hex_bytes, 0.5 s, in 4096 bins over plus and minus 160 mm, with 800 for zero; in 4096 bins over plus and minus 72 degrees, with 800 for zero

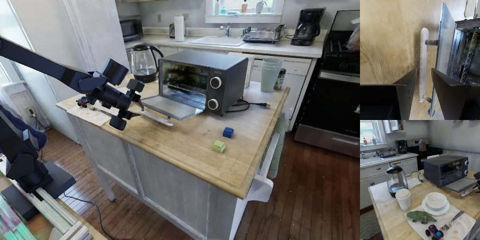R -176 341 598, 42 72 55, 44 -69 57, 25. Camera 413, -3 55 84, 100 5 0

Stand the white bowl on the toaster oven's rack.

E608C37978778C0736B57
